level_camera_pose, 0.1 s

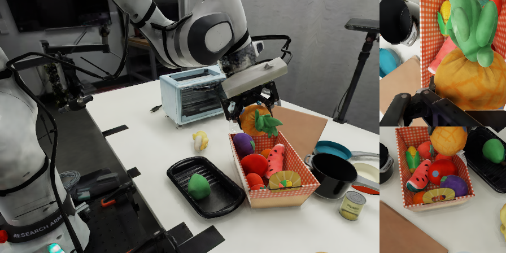R 170 306 549, 35 94 3, -93 35 -8, 81. Camera 512, -2 50 87, 100 4 0
R543577387535594503407535492081

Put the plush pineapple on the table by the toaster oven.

R535576392533594502406533492041
